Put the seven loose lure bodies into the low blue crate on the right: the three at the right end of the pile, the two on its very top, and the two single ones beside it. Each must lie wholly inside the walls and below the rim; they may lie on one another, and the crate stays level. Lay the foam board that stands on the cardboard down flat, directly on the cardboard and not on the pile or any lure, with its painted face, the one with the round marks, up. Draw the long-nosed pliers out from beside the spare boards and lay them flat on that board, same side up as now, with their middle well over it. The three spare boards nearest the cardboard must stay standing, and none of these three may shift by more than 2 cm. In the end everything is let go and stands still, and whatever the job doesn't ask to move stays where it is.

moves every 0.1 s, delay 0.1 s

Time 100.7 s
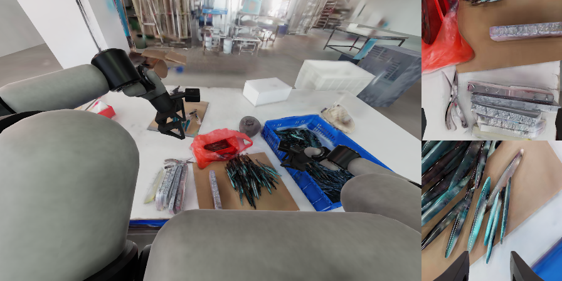C547 R585642350468590530537483592028e617567253 L476585343542591504509500400089e406539270

R450492513498468496500
R448493512498468497500
R447495511498468497500
R448496510498468497500
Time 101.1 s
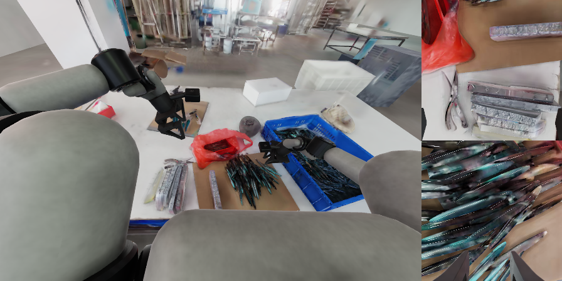C547 R565641352464593509490487599028e611572264 L476585343542591504509500400089e406539270

R446497509497467497500
R446498509497467497500
R454505508497468497500
R462513505498468496500e462495542
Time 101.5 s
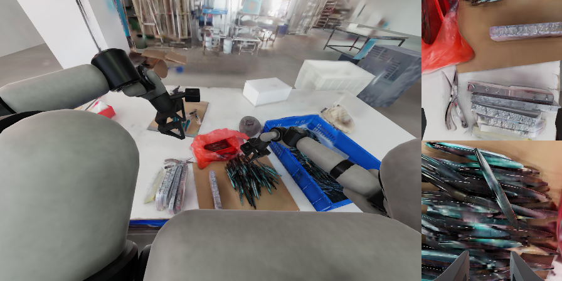C547 R545643354469594488446493584028e599577279 L476585343542591504509500400089e406539270

R479522501497472496500e467491536
R490524500498476497500
R498517503499485498500
R498512500499490498500
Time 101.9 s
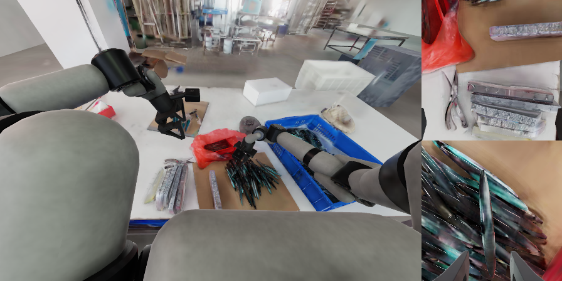C547 R538653354479594474419498559028e586577292 L476585343542591504509500400089e406539270

R498504500500495499500e492490510
R499499502e498489507
R500496504
R501497504
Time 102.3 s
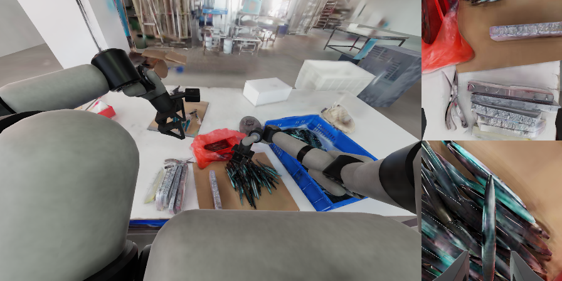C547 R537655353483595472415500552028e583575295 L476585343542591504509500400089e406539270

R500498501
R500498501
R499498501
hold
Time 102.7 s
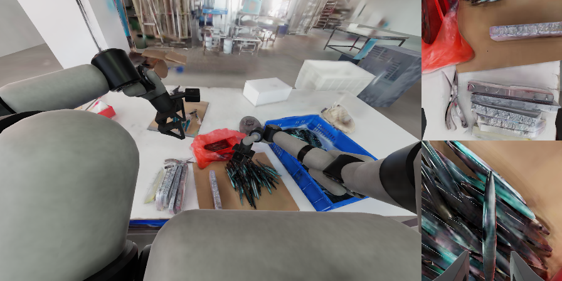C547 R537655354483595473415500553028e583575295 L476585343542591504509500400089e406539270

R499498501
hold
R499498501
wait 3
R500503498
R499507497
R497514493
R497521491e494501501
R497522491e492500503
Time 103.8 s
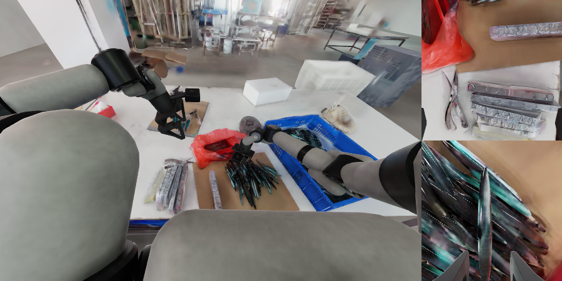C547 R536657354481595474416498554028e582575295 L476585343542591504509500400089e406539270

R501518493
R501509499
R499506499
R499504498
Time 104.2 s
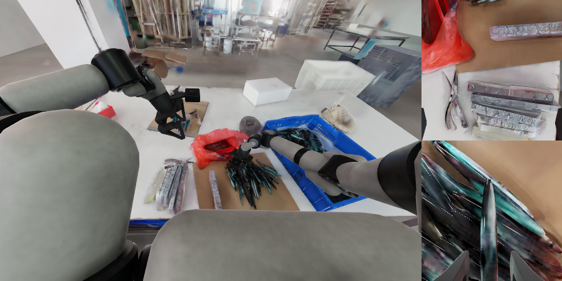C547 R536663352482595473416499555028e580576296 L476585343542591504509500400089e406539270

R500502498
R501501498
R502501498
R502501498
hold
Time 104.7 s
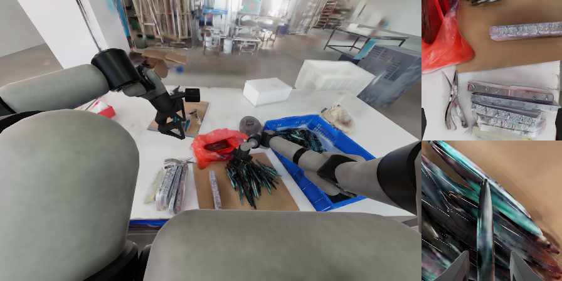C547 R535663352482595474416499554028e580576296 L476585343542591504509500400089e406539270

R500501499500499499479
R500501500500499499479
R500501500500500500490
hold
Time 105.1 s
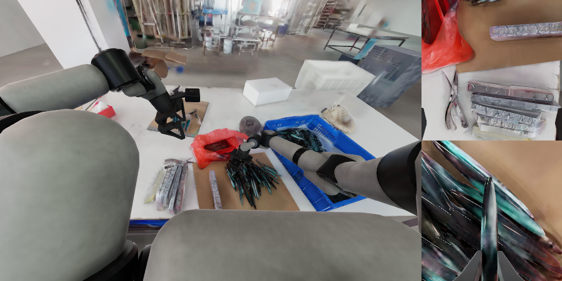C547 R536664352483595474415500553011e580576296 L476585343542591504509500400089e406539270

hold
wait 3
R501491500500505499500
R501482500501511499500
R504465501504520500500
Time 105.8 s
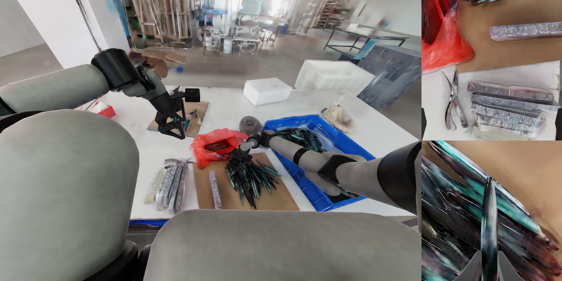C547 R535662353482595476418499558011e582575294 L476585343542591504509500400089e406539270

R510456502505528499500
R527460500505531499500
R541470499505532499500
R557482497504533498500
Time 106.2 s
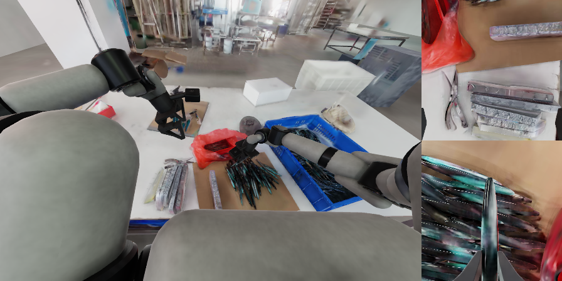C547 R540647355475597492446493584011e598568285 L476585343542591504509500400089e406539270

R564488495504532498500
R566489496505532499500
R564487496505532499500
R564488495504532499500
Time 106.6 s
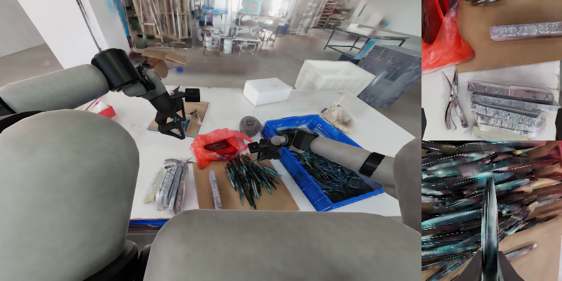C547 R564642354477597510489487599011e610558274 L476585343542591504509500400089e406539270

R562488496504532499500
R563490497505532499500
R562491498505532499500
R562495497505531500500
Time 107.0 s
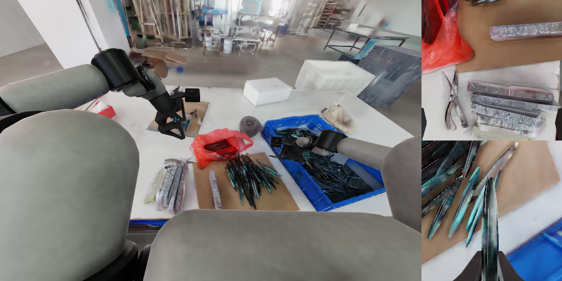C547 R590637354487596526534479592011e616550266 L476585343542591504509500400089e406539270

R562496500505531500500
R566499500504533499500
R564500501504533499500
R559502502505532500500
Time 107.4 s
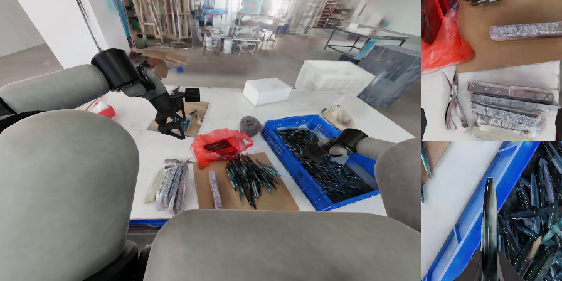C547 R616636355503593537570472566011e617547264 L476585343542591504509500400089e406539270

R557504502505532500500
R544514502504526501500
R535523503503519502500
R521537504501510503500
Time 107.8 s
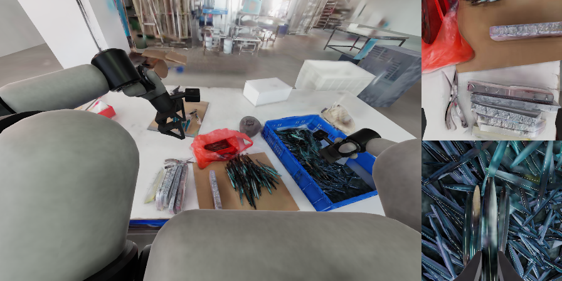C547 R639638356521590539589466531011e616553266 L476585343542591504509500400089e406539270

R513546505500503502500
R503545506
R498540506500499503500
R497525506
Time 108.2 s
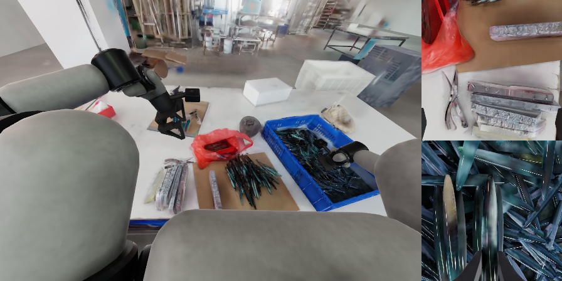C547 R648655357523590537590466526011e611565270 L476585343542591504509500400089e406539270

R496515505
R495505505
R497499504
R496496505
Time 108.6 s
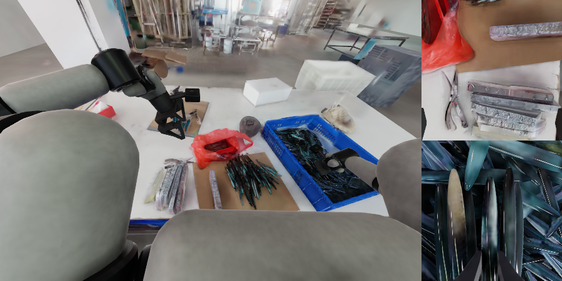C547 R648662356522590537591467526011e608571273 L476585343542591504509500400089e406539270

R497496504
R497496504
R497497503
R498498502
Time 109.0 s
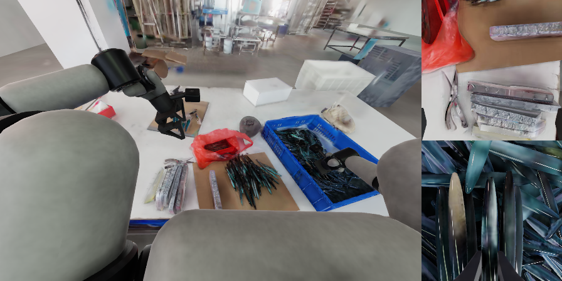C547 R647662357522590537591468526011e608570273 L476585343542591504509500400089e406539270

R499499501
hold
R499498501
hold
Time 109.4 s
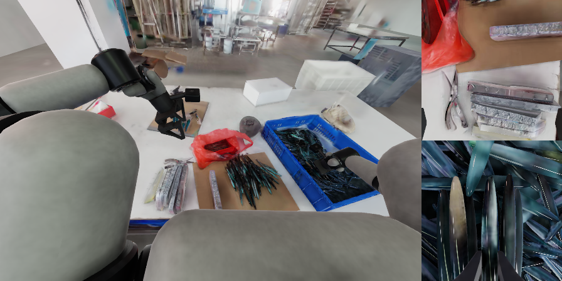C547 R647662357521590537591468526011e608570273 L476585343542591504509500400089e406539270

hold
R500499500500500500540
R500500500500500500540
R500499500500500500528
R499499500500500500508
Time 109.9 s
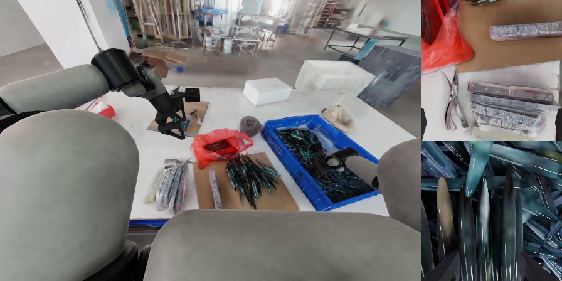C547 R647662357521590537591468526045e608570273 L476585343542591504509500400089e406539270

hold
hold
hold
R497489498500499501500
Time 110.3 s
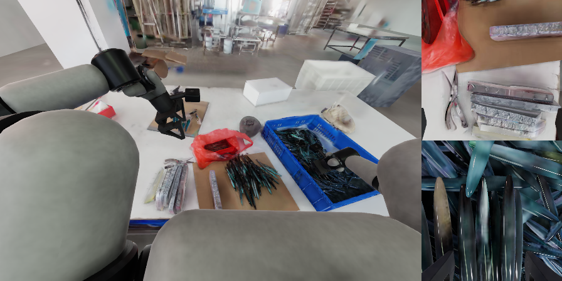C547 R647662357521590537591468526049e608570273 L476585343542591504509500400089e406539270

R494478497500498502500
R491458494500496503500
R491446490500495502500
R479451491500494502500
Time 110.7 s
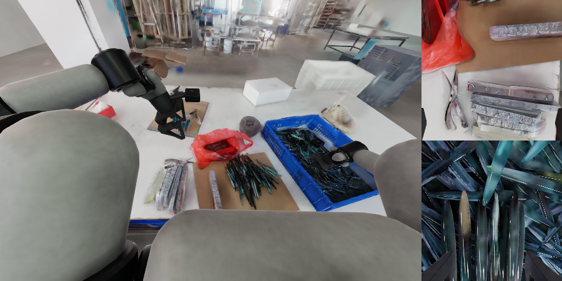C547 R641650358514591540591473530049e613562269 L476585343542591504509500400089e406539270

R469464491500494502500
R450484494499494504500
R440494497499494504500
R437499499499489503500
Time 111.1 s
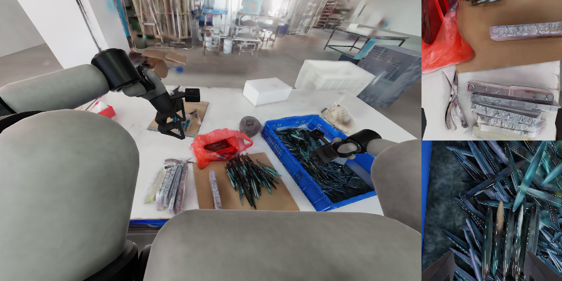C547 R626638356506591541590477538049e617550264 L476585343542591504509500400089e406539270

R437498500500485502500
R442497501498476498500
R443498499497469496500
R443497499496466496500
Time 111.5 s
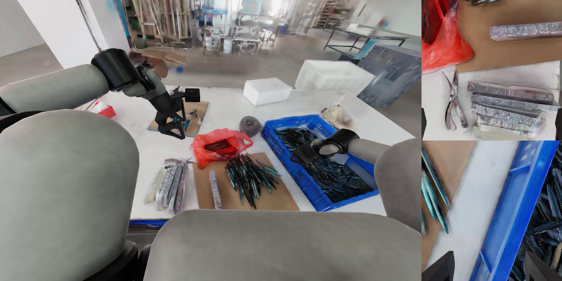C547 R602638355495592538576479561049e616551265 L476585343542591504509500400089e406539270

R444496500496465496500e495507507
R444495502497465496500e494509510
R442497500497465497500
R442499498495465496500
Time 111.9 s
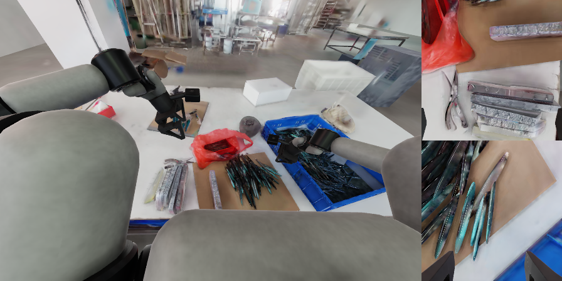C547 R580638355484595527537480591049e614553268 L476585343542591504509500400089e406539270

R443496501496465496500
R444495501497466496500
R446497497497466496500
R447500492496466496500
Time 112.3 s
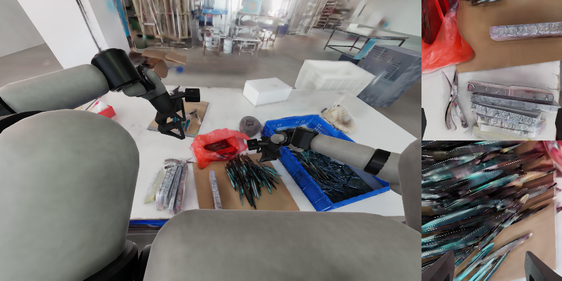C547 R557638354479597511487486598049e609556276 L476585343542591504509500400089e406539270

R450500490496466496500
R454502485498465495500
R456503482500465495500
R460505476501466495500
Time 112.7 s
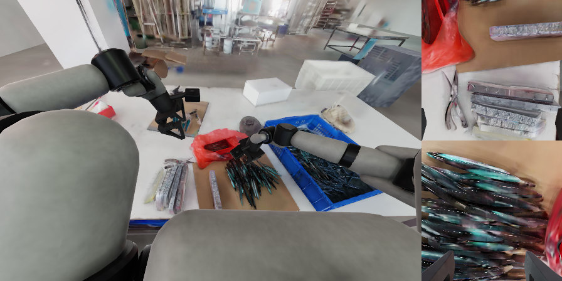C547 R538639348483598498441492581049e603560283 L476585343542591504509500400089e406539270

R463506474503466495500
R467508469504465495500
R469509466504465496500
R470509463503466496500
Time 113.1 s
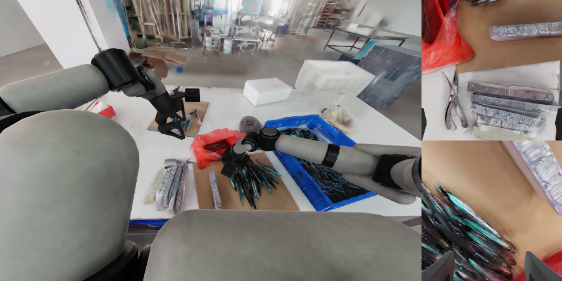C547 R523642337491599495410494543049e597562288 L476585343542591504509500400089e406539270

R470509462504466495500
R471507466504470496500
R474505470503474497500
R483502482502482498500
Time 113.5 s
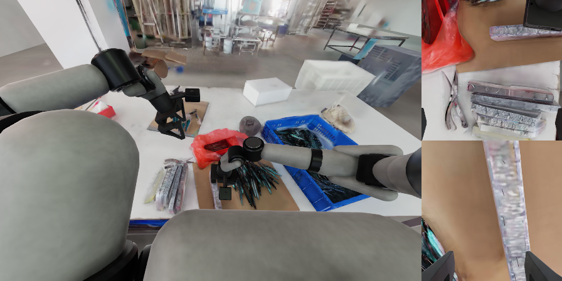C547 R512646322498600497400498500049e591565291 L476585343542591504509500400089e406539270

R490501489502489499500
R497501497501495499500
hold
hold
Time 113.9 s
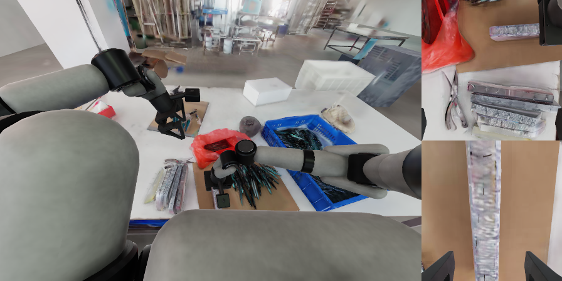C547 R508647318499600498401499485049e588566293 L476585343542591504509500400089e406539270

hold
hold
R501506500
R502511500
R502521500
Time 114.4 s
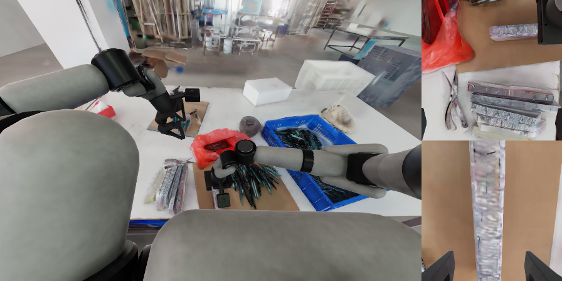C547 R508648319500600499401500485049e588567293 L476585343542591504509500400089e406539270

R500528498500499500500
R498528495
R496522494
R495512498
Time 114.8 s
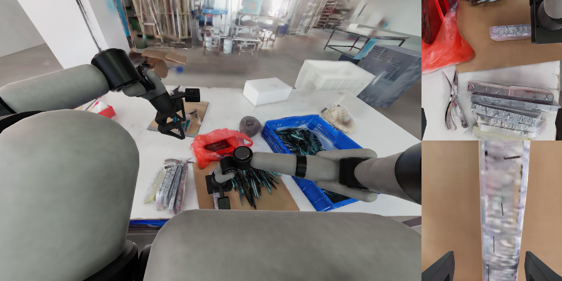C547 R510657319502600500401502485049e586570293 L476585343542591504509500400089e406539270

R497508498
R497504498
R498502498
R498500498
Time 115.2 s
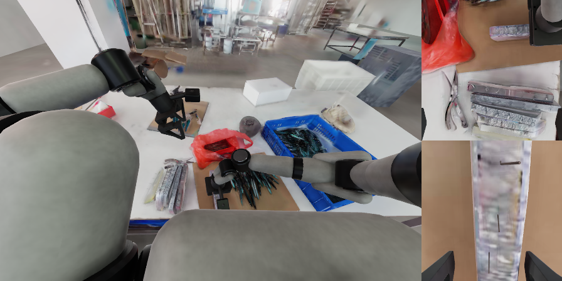C547 R510660319502600500401502485049e585572292 L476585343542591504509500400089e406539270

R498500498
R498500498
R498500498
R498500498
hold
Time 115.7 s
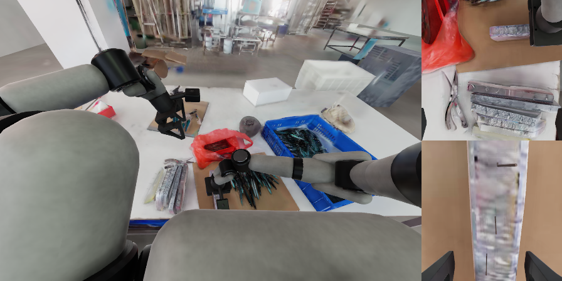C547 R509660319501600500401501484049e585572292 L476585343542591504509500400089e406539270

hold
R500499499500500501467
R500499499500500501467
R500499500500500500479
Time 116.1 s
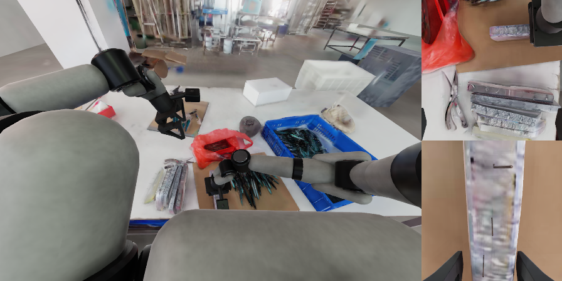C547 R509660319500600500401500484029e585572292 L476585343542591504509500400089e406539270

hold
hold
hold
R501499500500500500506
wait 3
R500495500500500502500
R499491501499501504500
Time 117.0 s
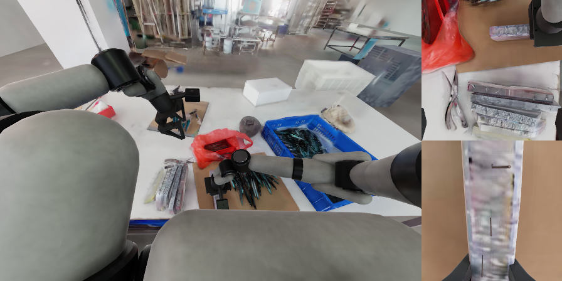C547 R509660319500600500401500484021e585572292 L476585343542591504509500400089e406539270

R496489504498502514500
R494489508497504523500
R497494511497506527500
R499500508496505528500
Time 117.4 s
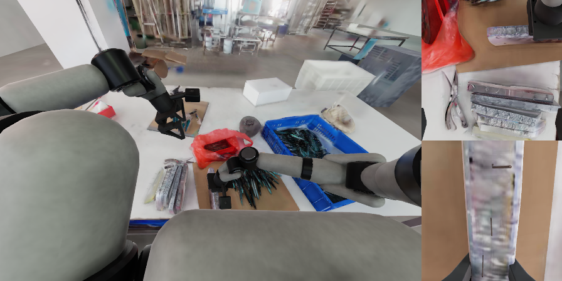C547 R506657321477597497403477488021e590571289 L476585343542591504509500400089e406539270

R497503505496505529500
R497504507497506529500
R496507506497506529500
R495510504497505529500
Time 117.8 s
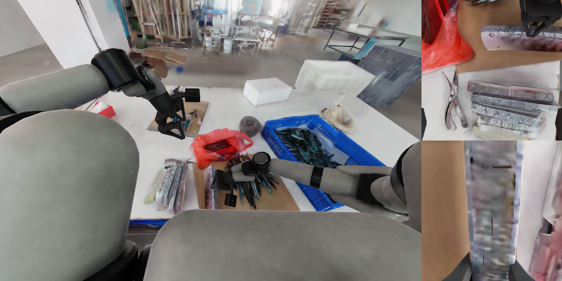C547 R504657324439579497421439495021e594575283 L476585343542591504509500400089e406539270

R497513503498504525500
R494511501499502523500
R494505501500501516500
R496503501500501510500
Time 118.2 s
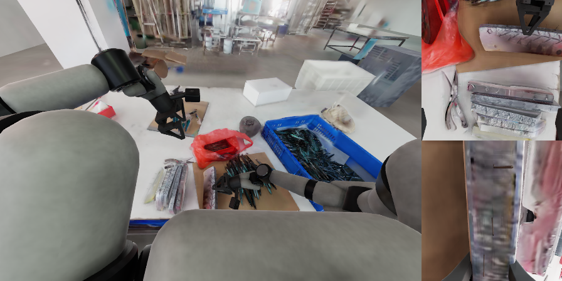C547 R505662325417556499444417500021e590584280 L476585343542591504509500400089e406539270

R497501501500500505500e495511494
R498500502e497508494
hold
hold
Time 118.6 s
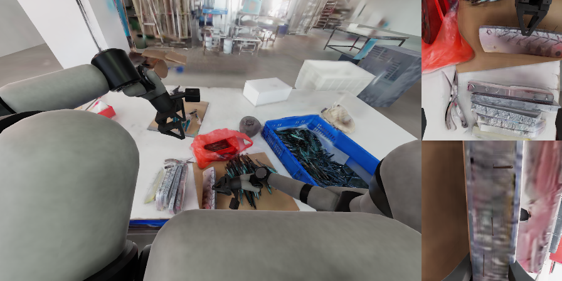C547 R504663325413550499450413500021e588588278 L476585343542591504509500400089e406539270

hold
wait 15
R501499500500501499514
R501499500500501500514
R501499500500500500510
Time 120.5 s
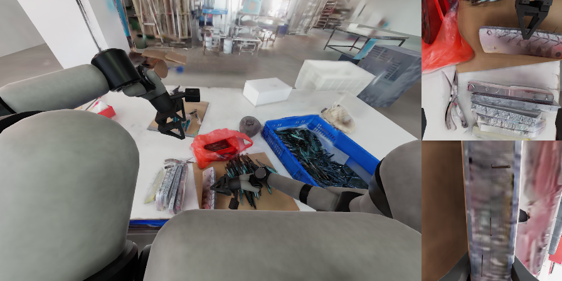C547 R503663325413550499450413500028e588588278 L476585343542591504509500400089e406539270

hold
hold
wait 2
R504498500
R509498500
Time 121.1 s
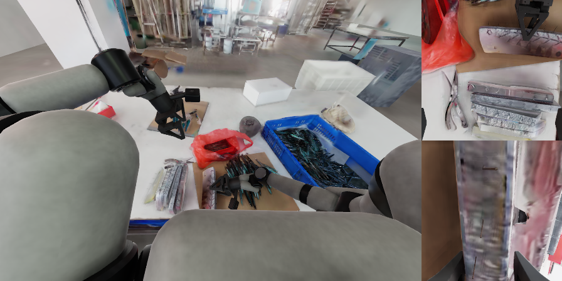C547 R503663325413550499450413500033e588588278 L476585343542591504509500400089e406539270

R519494500499501498500
R526489501499502497500
R534471501498507489500e540473481
R540456502497512480500e551453477
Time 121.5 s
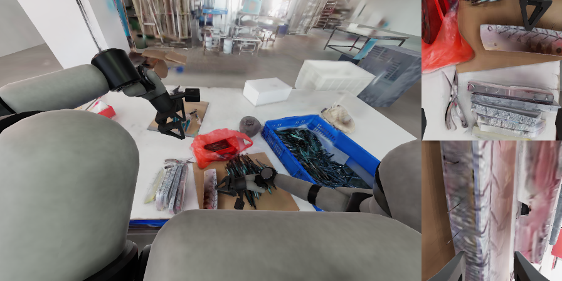C547 R510660324415552501448415504033e594583275 L476585343542591504509500400089e406539270

R550451501496514478500
R562460499495515476500
R567463500496515476500
R563460501496514477500
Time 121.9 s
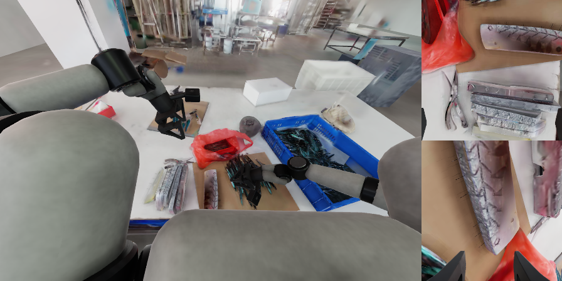C547 R529642325434574512429433521033e611561267 L476585343542591504509500400089e406539270

R554465502496512480500
R546469501497511482500
R532479499498508488500
R519485498498504493500
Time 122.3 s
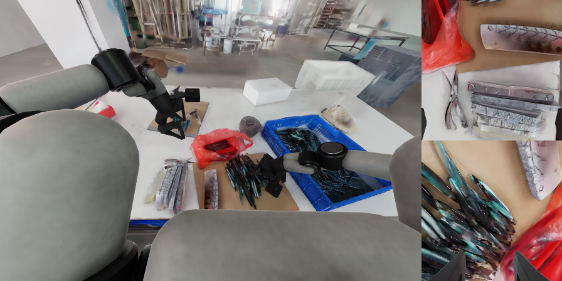C547 R549629326457588517419453536033e617539262 L476585343542591504509500400089e406539270

R510494498498502496500
R503498498
R499499498
R499499498
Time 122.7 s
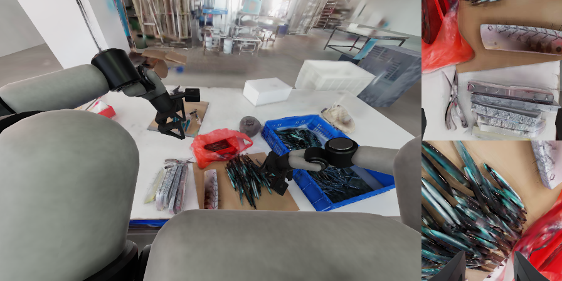C547 R552627326461590517418457539033e617534260 L476585343542591504509500400089e406539270

R499499498
R499499498
hold
hold
hold
